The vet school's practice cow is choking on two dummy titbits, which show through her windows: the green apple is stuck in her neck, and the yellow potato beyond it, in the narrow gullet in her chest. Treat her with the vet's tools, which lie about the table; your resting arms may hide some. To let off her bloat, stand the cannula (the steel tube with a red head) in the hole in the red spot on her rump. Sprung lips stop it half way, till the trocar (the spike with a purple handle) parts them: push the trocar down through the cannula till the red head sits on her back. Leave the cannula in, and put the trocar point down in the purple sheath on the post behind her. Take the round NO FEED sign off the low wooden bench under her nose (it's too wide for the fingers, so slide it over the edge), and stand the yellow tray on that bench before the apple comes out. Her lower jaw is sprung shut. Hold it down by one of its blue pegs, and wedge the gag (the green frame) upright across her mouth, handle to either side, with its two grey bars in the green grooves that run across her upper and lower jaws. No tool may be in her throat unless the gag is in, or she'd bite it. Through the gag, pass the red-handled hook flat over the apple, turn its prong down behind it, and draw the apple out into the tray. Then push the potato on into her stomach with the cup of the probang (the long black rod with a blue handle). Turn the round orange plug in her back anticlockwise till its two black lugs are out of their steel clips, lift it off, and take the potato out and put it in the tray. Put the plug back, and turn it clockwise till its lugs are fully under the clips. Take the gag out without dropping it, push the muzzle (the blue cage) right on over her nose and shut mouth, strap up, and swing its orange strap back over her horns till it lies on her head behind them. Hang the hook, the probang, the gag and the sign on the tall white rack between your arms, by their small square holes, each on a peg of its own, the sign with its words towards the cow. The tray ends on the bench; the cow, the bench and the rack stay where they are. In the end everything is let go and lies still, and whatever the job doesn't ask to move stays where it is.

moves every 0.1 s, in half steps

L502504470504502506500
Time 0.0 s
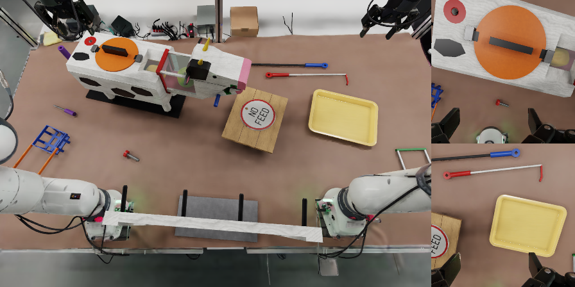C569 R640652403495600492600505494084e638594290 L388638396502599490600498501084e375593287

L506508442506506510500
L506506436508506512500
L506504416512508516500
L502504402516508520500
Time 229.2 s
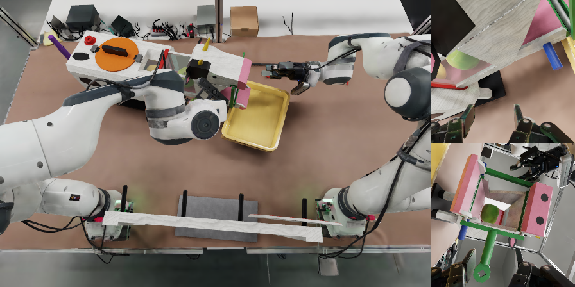C569 R550689402401488495513407466051e632611324 L475685357480579557573552455051e389593263

R526532498538496482500 L426476520496520510500
R528536500540496482500 L426478518494522512500
R526540502538496482500 L430482518492522512500
R528538504538496482500 L426478524490522510500
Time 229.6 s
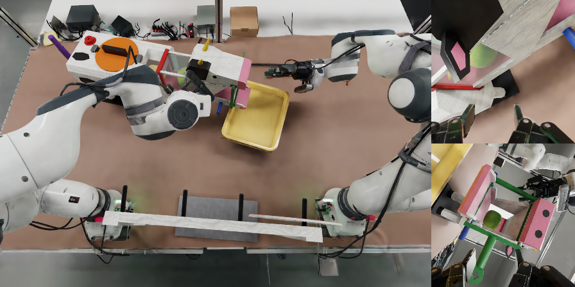C569 R553690400401495490510413452051e633609322 L464681361481580557565554446051e384594253

R528538506540494482500 L424476528488524510500
R528538506540494482500 L424476530486526510500
R530538508542492482500 L424472534486526512500
R530538510542492482500 L428470536484526512500
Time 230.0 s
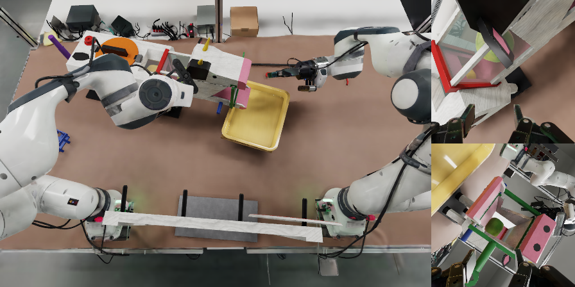C569 R555691397401501486508420440051e633608320 L453676367484582555556553437051e380594250

R530538512542492484500 L436472536482526510500
R530540514542490484500 L442470538480526510500
R532542516542488484500 L444470542476526510500
R532542518540488484500 L452468542476524510500
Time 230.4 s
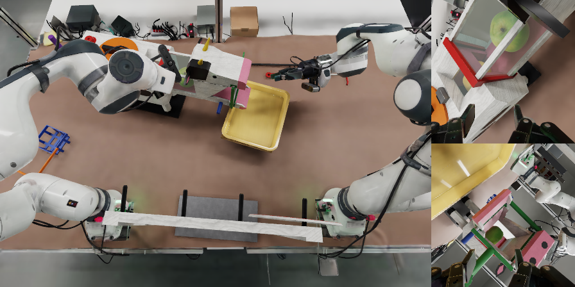C569 R559692395402509481508431428051e634607318 L442671374486586550545550426051e375594250

R532542518542488484500 L456466548470524510500
R534542518544486484500 L458466552466524512500
R532540518542488484500 L470474548466522510500
R534540520542486484500 L474482558462522510500
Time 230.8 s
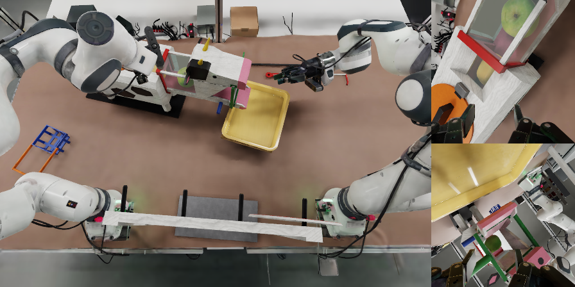C569 R563695393405519476511446416051e634606317 L431662382489591541533542415051e373593254

R536542518546482484500 L474488564458524508500
R532538520540484486500 L484496558462520508500
R534540522540482488500 L478498564460522506500
R538544522544480486500 L474498566458524506500
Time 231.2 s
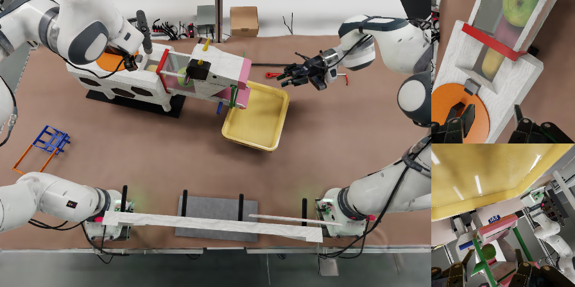C569 R566696392408526472515459410051e634605316 L425658388490595529524531408051e373591262

R534542524538484488500 L480502556464520506500
R534542526540482488500 L472502562464522504500
R536542524542480488500 L464506566462526504500
R534540526536482488500 L470508556466522502500
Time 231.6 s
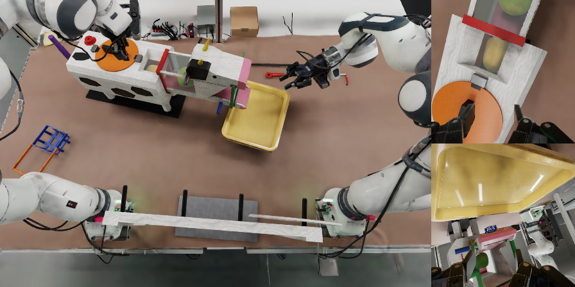C569 R571699392412536468524475406051e634605316 L417655396493599514511515402051e375591274

R534540526536480488500 L458510564468524502500
R536540528538478488500 L452512566470526500500
R534540528536478490500 L450514562472528500500
R534540530536478490500 L442514566478530498500
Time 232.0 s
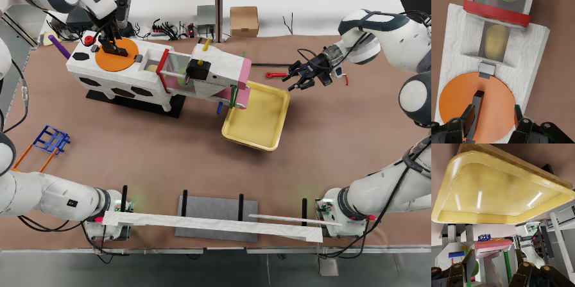C569 R575702391417543465532487406051e634605315 L409654403495600505498505400051e377593284

R534540530536476490500 L440516564484530496500
R534540530534478490500 L444516558486528496500
R528536530528482492500 L456518544488522498500
R528536530528480492500 L466518536490520498500
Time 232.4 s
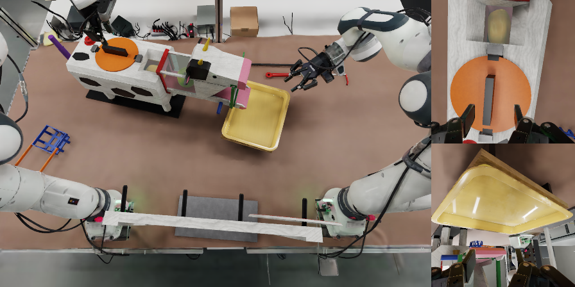C569 R578704391421550463541498409051e634605315 L399654411499600504484504401051e376594290

R530538530528480492500 L474520532490518498500
R530538532528480492500 L478520528490516498500
R526536534526482492500 L480522526490512500500
R522534532522484492500 L486522522490510500500
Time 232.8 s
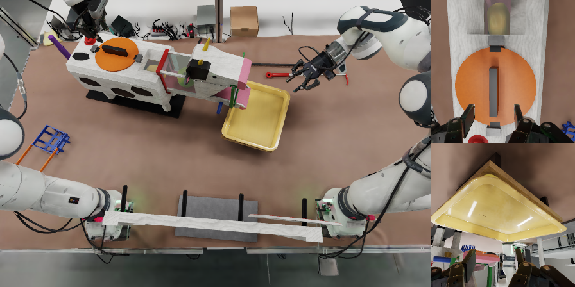C569 R581705392425554462548505413051e634605315 L395653414500600505477504403051e376594292

R520534532522484492500 L494524518490506502500
R522536532522482492500 L500524512490504502500
R522536534524480492500 L504524510490502502500
R524536534524480494500 L504524508488502502500
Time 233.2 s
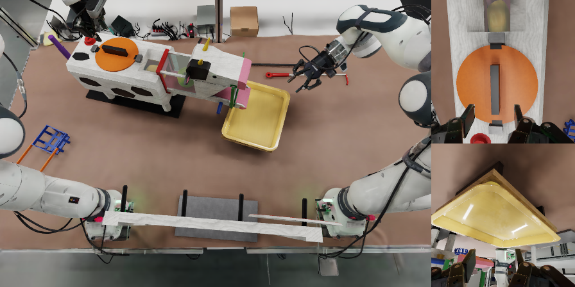C569 R583706392429559461554510417051e634605315 L394653414501600505475505403051e376594292

R522536534524480494500 L504524508488502502500
R516534534518486494500 L504524510490502502500
R512532532514490494500 L504524510490500502500
R508530532512492496500 L504524510490500502500
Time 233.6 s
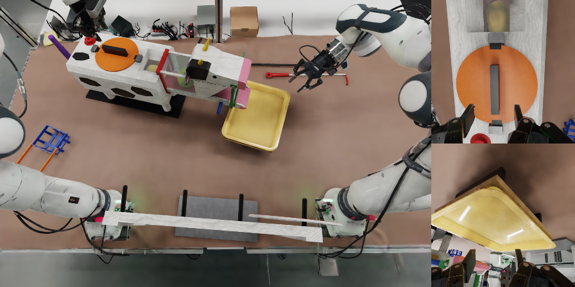C569 R585707392431561461558514420051e634605315 L394653414501600504475504403051e376594293

R508530530510494496500 L504524510490500502500
R508530530510494496500 L504524510490500502500
R508530530510494496500 L504526510490500502500
R508530530508494496500 L504526510490500502500
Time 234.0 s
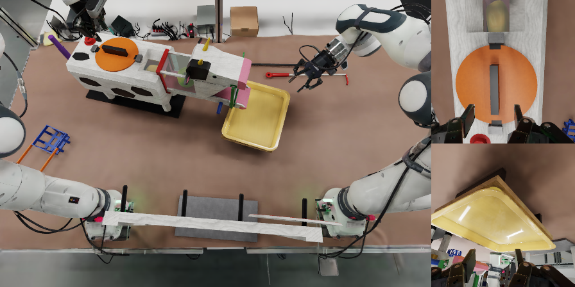C569 R585707392431561461559514420051e634605315 L394653414501600504475504403051e376595293

R508530530508494496500 L504524510490500502500
R508530530508494496500 L504520508492500502500
R508530530508494496500 L502516506492500502500
R508530530508494496500 L502516504492500502500
